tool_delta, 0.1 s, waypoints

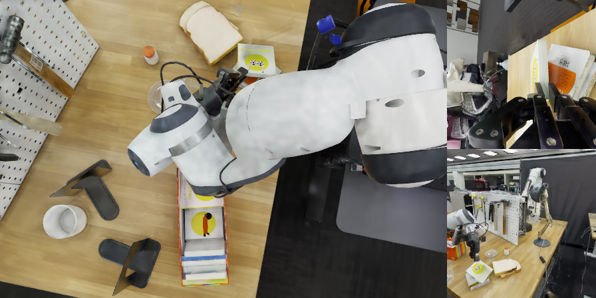R 39 973 304, 61 45 65, -10 86 -50, 12. Camera 1063, 0 99 13, 100 0 0

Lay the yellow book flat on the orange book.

R505502499499501498488
